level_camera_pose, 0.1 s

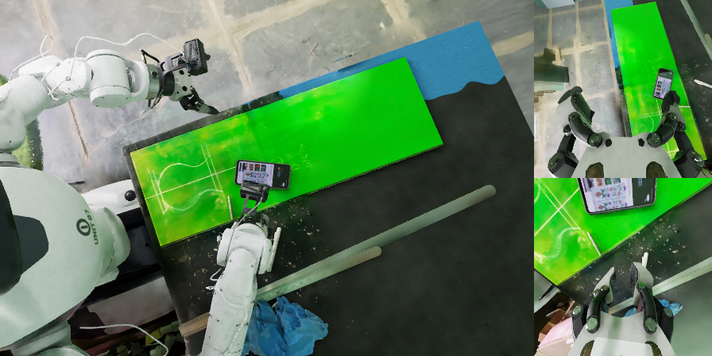R -25 1033 29, 6 96 29, 98 0 -21, 24. L -124 889 351, 80 58 17, 21 0 -98, 120. Camera 1162, 1 99 14, 100 -1 0
R494758257506596529598500479024 L469722338580558517521500402120

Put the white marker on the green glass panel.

R487763261501596527600500495024
